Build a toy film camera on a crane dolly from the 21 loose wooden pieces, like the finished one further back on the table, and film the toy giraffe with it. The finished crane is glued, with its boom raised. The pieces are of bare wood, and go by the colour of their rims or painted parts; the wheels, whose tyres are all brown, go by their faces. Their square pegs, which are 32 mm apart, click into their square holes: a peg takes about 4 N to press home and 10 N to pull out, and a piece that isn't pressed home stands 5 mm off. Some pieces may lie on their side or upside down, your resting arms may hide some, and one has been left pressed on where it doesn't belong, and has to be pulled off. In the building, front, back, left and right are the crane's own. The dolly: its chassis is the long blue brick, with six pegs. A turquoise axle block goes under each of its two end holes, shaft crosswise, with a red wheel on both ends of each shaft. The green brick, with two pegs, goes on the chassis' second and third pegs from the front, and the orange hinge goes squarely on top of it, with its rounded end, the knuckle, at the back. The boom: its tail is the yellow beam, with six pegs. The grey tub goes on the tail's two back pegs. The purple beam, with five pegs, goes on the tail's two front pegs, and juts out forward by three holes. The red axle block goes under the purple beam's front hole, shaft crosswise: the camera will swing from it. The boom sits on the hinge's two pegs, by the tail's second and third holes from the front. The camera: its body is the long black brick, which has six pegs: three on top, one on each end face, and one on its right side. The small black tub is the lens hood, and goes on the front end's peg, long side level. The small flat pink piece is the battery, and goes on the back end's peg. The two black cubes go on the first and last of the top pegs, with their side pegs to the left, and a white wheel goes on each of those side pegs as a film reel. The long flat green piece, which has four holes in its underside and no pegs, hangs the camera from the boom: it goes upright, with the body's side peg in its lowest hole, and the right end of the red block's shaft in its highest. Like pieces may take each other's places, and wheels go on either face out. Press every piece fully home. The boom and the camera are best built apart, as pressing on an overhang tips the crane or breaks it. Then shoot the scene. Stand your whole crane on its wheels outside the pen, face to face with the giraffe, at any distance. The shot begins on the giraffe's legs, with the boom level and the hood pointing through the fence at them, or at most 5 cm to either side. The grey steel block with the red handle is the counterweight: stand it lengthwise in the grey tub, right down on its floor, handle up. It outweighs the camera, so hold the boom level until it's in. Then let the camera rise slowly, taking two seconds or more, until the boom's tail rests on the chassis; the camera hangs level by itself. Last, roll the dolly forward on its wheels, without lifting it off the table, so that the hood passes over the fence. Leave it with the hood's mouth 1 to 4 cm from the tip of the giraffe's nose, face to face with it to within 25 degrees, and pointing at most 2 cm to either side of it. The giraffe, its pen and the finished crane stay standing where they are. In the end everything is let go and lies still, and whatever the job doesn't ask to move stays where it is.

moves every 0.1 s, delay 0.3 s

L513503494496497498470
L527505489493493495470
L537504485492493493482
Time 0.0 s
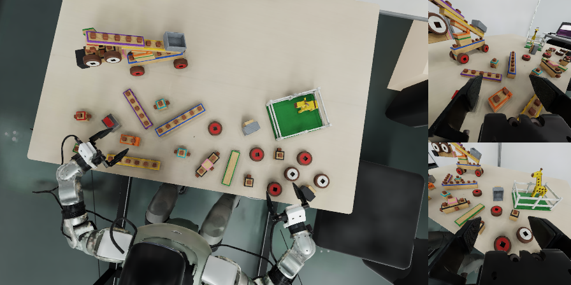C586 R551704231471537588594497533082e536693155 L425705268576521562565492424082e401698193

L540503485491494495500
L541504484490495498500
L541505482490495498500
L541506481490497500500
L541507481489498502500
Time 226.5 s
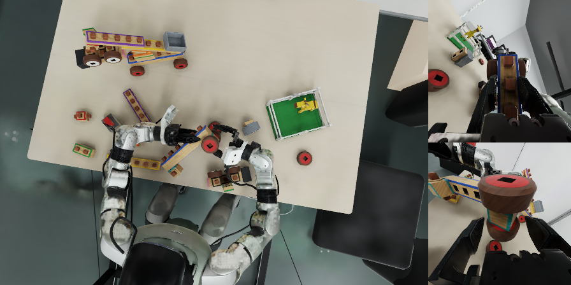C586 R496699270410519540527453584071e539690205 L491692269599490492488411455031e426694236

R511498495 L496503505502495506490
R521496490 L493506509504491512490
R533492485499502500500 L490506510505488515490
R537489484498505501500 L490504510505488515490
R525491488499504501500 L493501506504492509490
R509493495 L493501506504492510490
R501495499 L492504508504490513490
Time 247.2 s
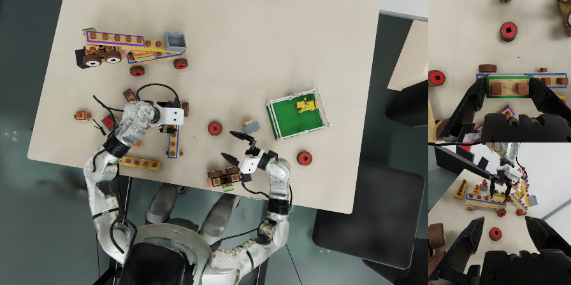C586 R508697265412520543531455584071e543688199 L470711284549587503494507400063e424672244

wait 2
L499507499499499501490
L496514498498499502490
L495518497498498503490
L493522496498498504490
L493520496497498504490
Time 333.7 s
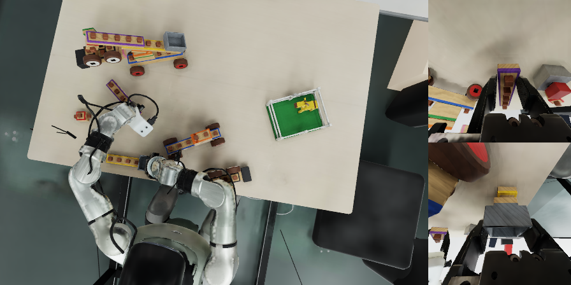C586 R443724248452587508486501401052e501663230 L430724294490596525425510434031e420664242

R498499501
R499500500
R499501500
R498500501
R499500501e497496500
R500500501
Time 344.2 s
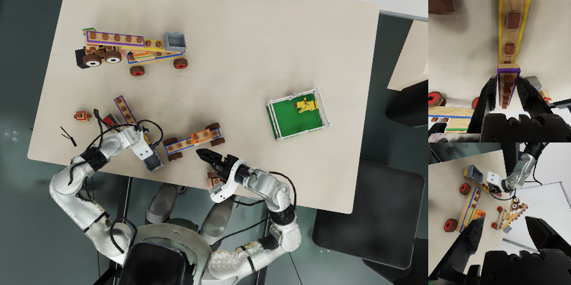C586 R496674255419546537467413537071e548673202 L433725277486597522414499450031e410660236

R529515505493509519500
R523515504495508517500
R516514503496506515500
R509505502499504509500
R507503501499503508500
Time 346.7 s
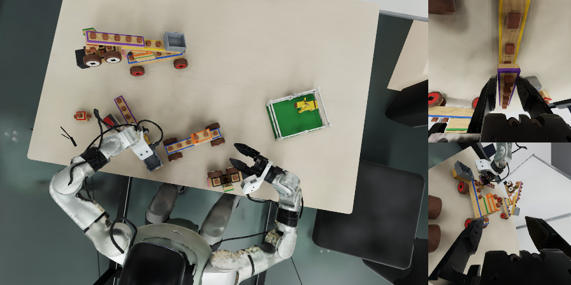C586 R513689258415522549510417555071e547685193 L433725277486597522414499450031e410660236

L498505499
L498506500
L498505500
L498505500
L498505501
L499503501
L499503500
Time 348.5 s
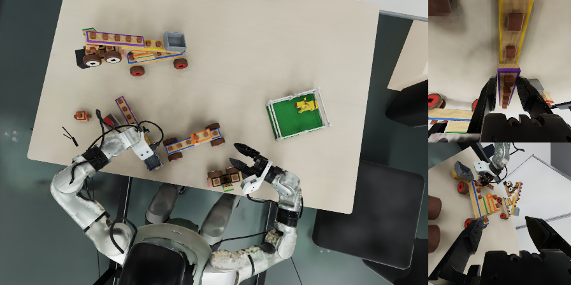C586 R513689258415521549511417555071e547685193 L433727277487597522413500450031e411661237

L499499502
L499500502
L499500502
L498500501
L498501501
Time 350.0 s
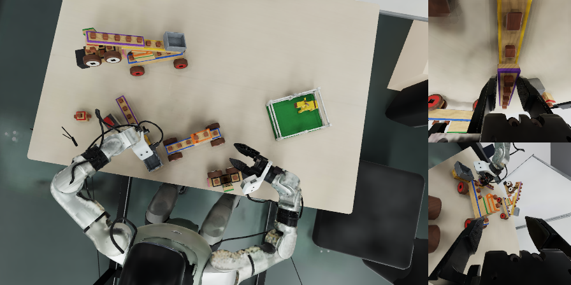C586 R513689258415521549511417555071e547685193 L433727277487597523412500452031e411661237

L499502499
L499502499
L498502499
L499502499
L499499500
L500496500
L499496500
L498496500499498501490
L498498502
L499499503
L500499502
L500500501
hold
L499501500
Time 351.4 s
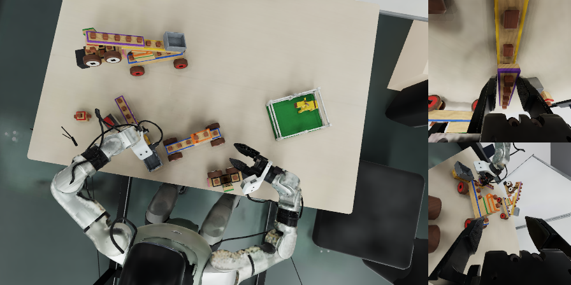C586 R513689258415521549511417555071e547685193 L432727277486597522413498451031e411661237

L499501501
L500500502
L500500501
L501499501
L501499499
L500499498
L499500499
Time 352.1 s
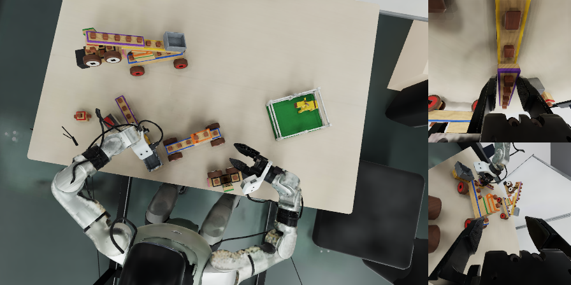C586 R513689258415521549511417555071e547685193 L432727277486597522413498451031e411661237

L499500500
hold
hold
hold
hold
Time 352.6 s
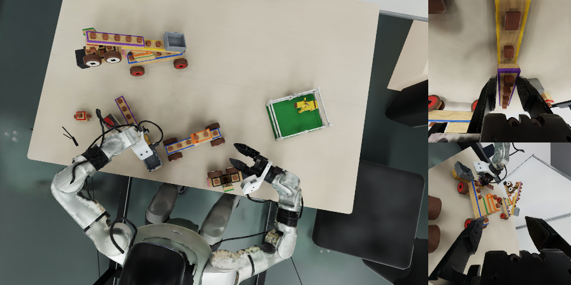C586 R513689258415521549511417555071e547685193 L432727277486597522413498451031e411661237

L499506498499500500490
L499511495497501500490
L499514493
L499514492498501499490
L499512492
L499510492496501501490
L499510493494501503490
L499510492495501502490
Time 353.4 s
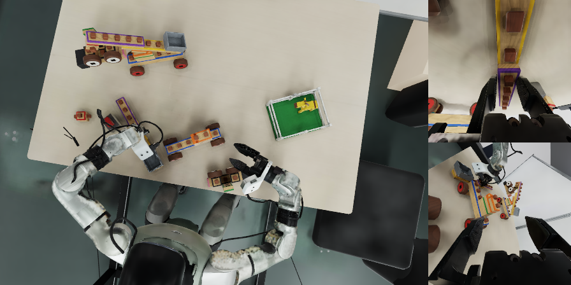C586 R513689258415521549511417555071e547685193 L432729276487597522413500450031e411662237

L499510493
L500503498501500499490
L500497503503500499490
L500498502
hold
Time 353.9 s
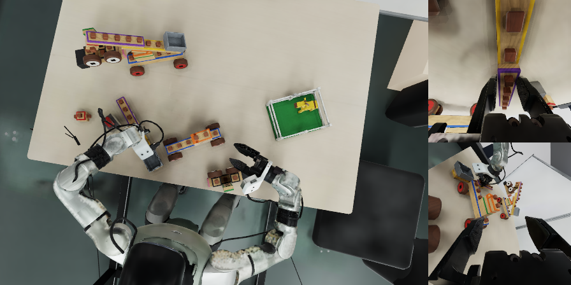C586 R513689258415521549511417555071e547685193 L432729277486597520413498451031e412662238

hold
hold
L500499501501500500521
L500499501501500500521
L500499501500500500518
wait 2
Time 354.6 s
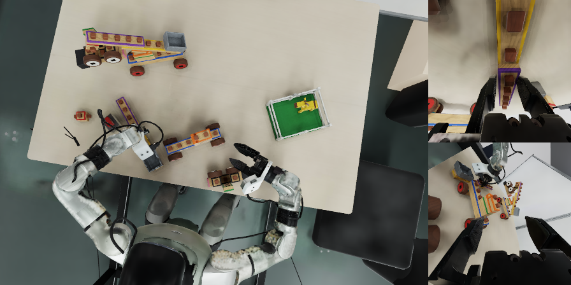C586 R513689258415521549511417555071e547685193 L432729277486597522413499450048e411662237

hold
hold
L502486497501498499500
L503473494501496498500
L504472494503489494500
L505480495503484491500
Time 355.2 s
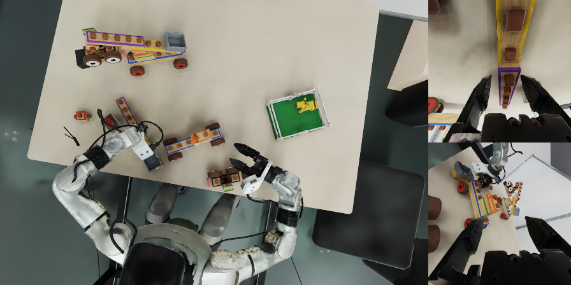C586 R513689258415521549511417555071e547685193 L432728277486596522413499450051e410661236

L503486497504481489500
L503488500505480489500
L503490500506480489500
L503491501506480489500
L502492501506480489500
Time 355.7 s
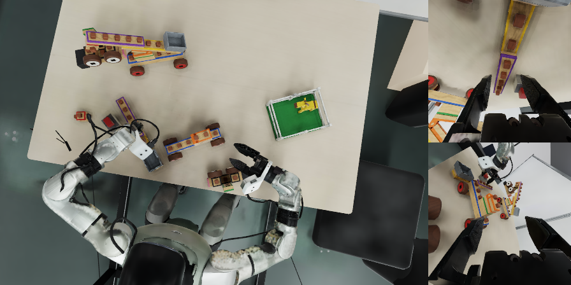C586 R513689258415521549511417555071e547685193 L432719276491596526427511432051e407658233

L501493502505480489500
L500494502505480489500
L499494502505480489500
L499495502506480489500
L499496502506480489500
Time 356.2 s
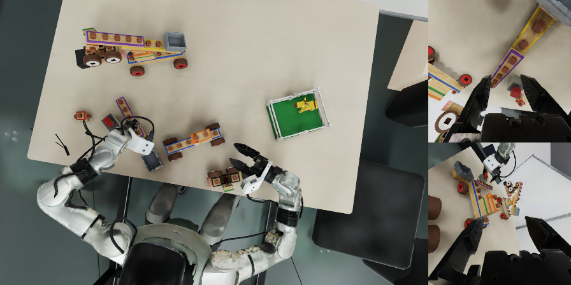C586 R513689258415521549511417555071e547685193 L432715277497594533453528416051e404657230

L498497503505479489500
L498496503505479489500
L498497504505479489500
L498497504505480489500
L497498504505480489500e498509500
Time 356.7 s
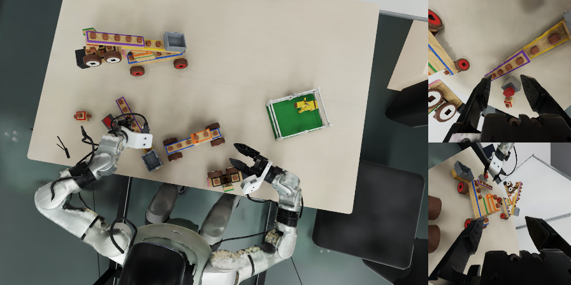C586 R513689258415521549511417555071e547685193 L432712279501591542486542410051e403658229

L497497505506480489500e498510501
L498495507507480489500
L499493509507480489500
L497497507506480489500
L495498507506479489500
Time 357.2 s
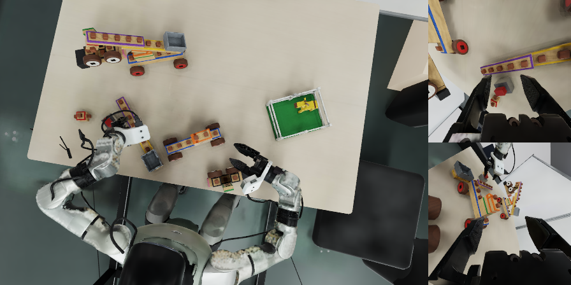C586 R513689258415521549511417555071e547685193 L430712281501587549521548415051e403661229

L496498506506480489500
L497497506506480489500
L497498506505480489500
L496499506505479489500
L496500506505479489500
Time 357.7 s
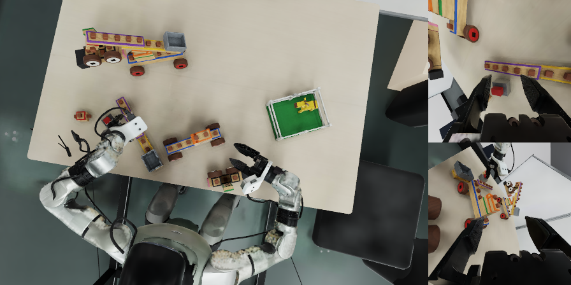C586 R513689258415521549511417555071e547685193 L428712284498582557552550430051e403664229

L496500505506479489500
L498500505506480488500
L498501504506480488500
L498502504506480488500
L498502504506480488500
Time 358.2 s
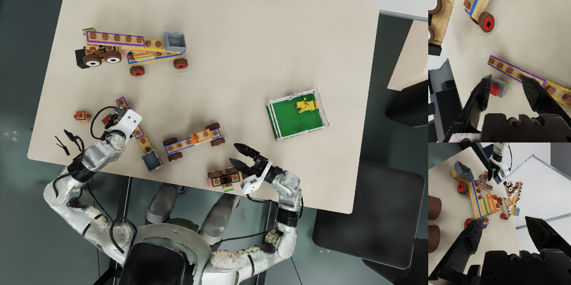C586 R513689258415521549511417555071e547685193 L426712286491578562577545455051e403668230

L498503504506479489500e500517498
L498503504506479489500e501520498
L498502503507479488500
L496499505508479489500
L497502503507480489500
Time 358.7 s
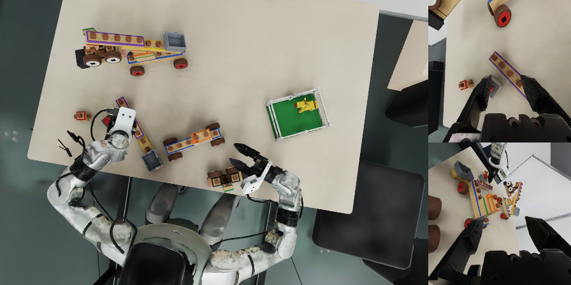C586 R513689258415521549511417555071e547685193 L426715287484575564592535483051e403673229

L500503502507480489500
L498504501506480489500e506525497
L499505501507480489500e508528497
L496503503507479489500
L492500506509478491500
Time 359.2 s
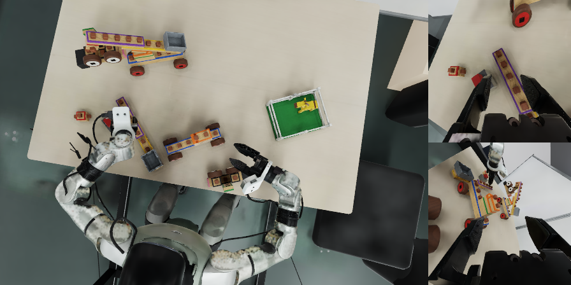C586 R513689258415521549511417555071e547685193 L425718288475572564597519515051e404681228

L493503505506483493500
L493505504504488496500
L493504504503491497500e507514497
L494506504503492497500e508515497
L494505504503493498500
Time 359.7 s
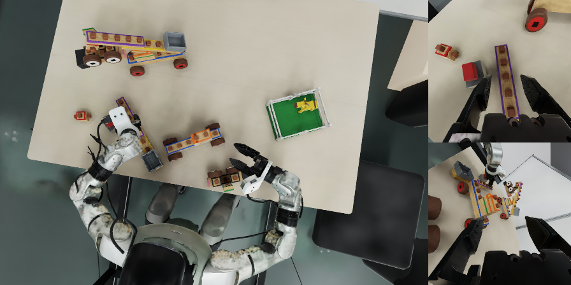C586 R513689258415521549511417555071e547685193 L424720289469572562591504541051e408690228

L493500503503495500500
L496500501
L498499500
hold
hold
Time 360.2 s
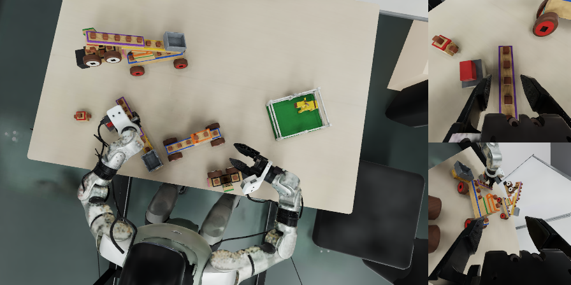C586 R513689258415521549511417555071e547685193 L423722291466571561587500549051e410693227

hold
hold
hold
hold
hold
hold
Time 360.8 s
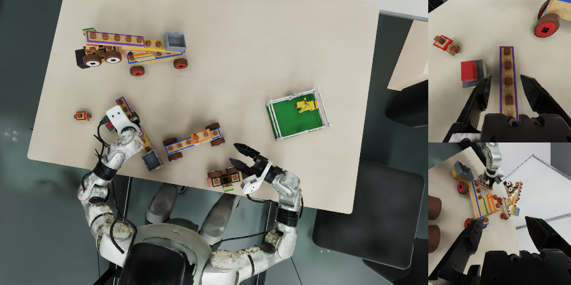C586 R513689258415521549511417555071e547685193 L423722291465571562587500549051e410693227

L497506506
L495510510
L494513512
L496511511
L498508508
L498506506
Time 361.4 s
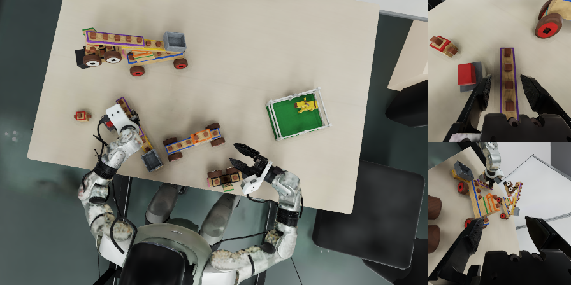C586 R513689258415521549511417555071e547685193 L422725293465570562587499549051e410694227

L499505506
L498506506e507505502
L498506507e507505502
L497505507
L495504505
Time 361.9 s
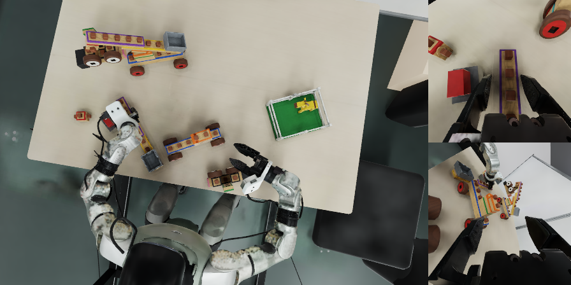C586 R513689258415521549511417555071e547685193 L420728296465571562587500549051e412694229

L500502504
L501501502
L502500502
L502499501
L502500501
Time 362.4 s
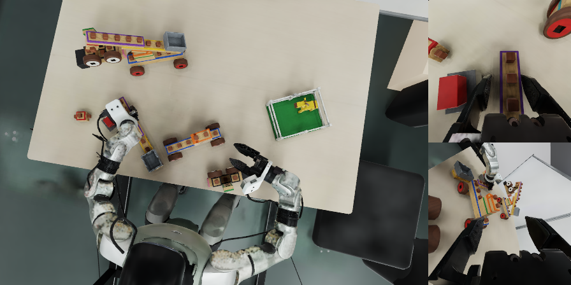C586 R513689258415521549511417555071e547685193 L419730297465571562587500550051e414695229

L503499501
L502499501
hold
hold
hold
hold
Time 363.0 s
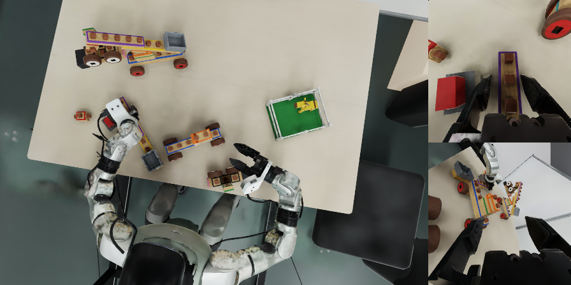C586 R513689258415521549511417555071e547685193 L419729298465570562587500549051e414695229

L501500500500500500460
L500500500500500500460
L500500500500500500463
L500500500500500500470
L500500500500500500470
L500500500500500500470
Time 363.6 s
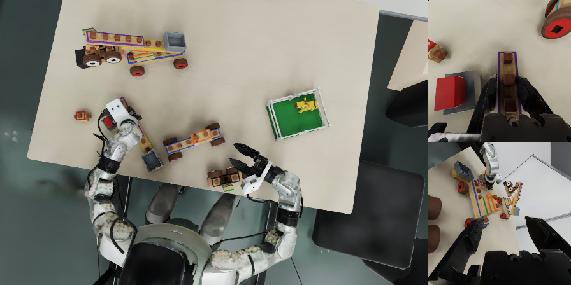C586 R513689258415521549511417555071e547685193 L420729298465570562587500549031e414695229

L499487500
L499474499
L494458498502502499490
L490450497503504498490
L478451492504508498490
L470458488504511498490e473484482
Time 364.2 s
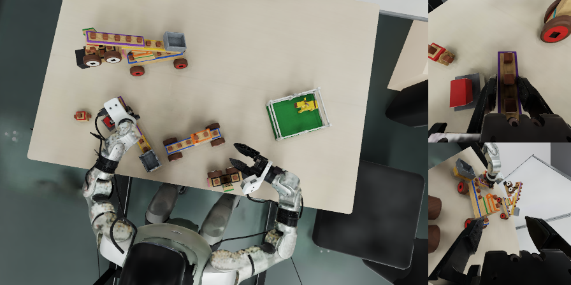C586 R513689258415521549511417555071e547685193 L418723298464570562587501549031e411692229

L465472486503512499490e474489476
L466481488503512499490
L464485490503509500490
L465490490503510500490
L463495490502511500490
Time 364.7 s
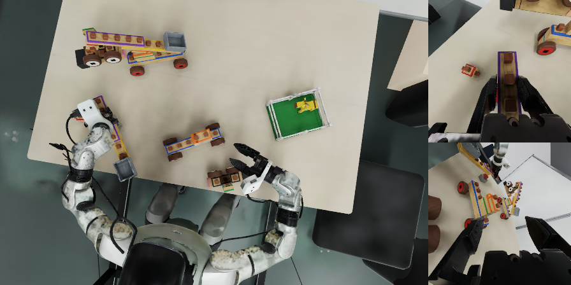C586 R513689258415521549511417555071e547685193 L404709292474569568593499537031e401685222

L463496490501510501490e488488481
L465502493501511501490e492490485
L468508493500511501490
L469512492499510502490
L477505497501508502490
